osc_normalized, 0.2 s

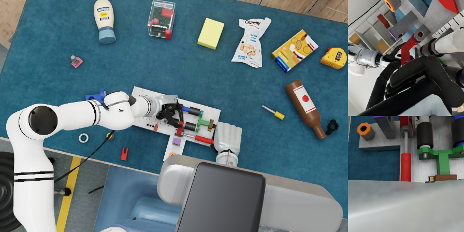R 344 -102 37, -10 51 -85, 99 -6 -15, 15, tips -30 85 132, -34 115 131, -30 80 72, -46 83 67, -64 89 60. L 374 15 88, -38 -89 -27, 66 -5 -75, 16, tips 33 84 132, 38 117 130, 32 81 71, 49 85 65, 65 90 57. Camera 194 1 1125, 19 4 -98, 20 -98 0

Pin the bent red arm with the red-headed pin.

[0.007, 0.006, -0.005, 0.006, 0.003, 0.001, 1.00, 0.000, 0.000, 0.000, 0.000, 0.000, 0.000, 0.000, 0.000, 0.000, 0.000, 0.000, 0.000, 0.000, 0.000, 0.000, 0.015, 0.000, 0.001, 0.003, -0.003, 0.002, 1.00, 0.000, 0.000, 0.000, 0.000, 0.000, 0.000, 0.000, 0.000, 0.000, 0.000, 0.000, 0.000, 0.000, 0.000, 0.000]
